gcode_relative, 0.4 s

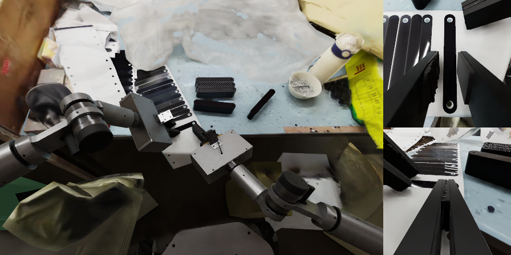R 435 64 19, 84 38 -39, 41 -91 -1, 0. L 445 138 19, 19 -55 -82, -95 -32 -1, 22. Camera 189 152 555, 43 -12 -90, -14 -99 7

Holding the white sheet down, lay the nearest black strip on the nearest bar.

T2 G91 G1 X-0.1 Y-2.1 Z2.4 A-0.6 B0.2 C0.1 S0.0
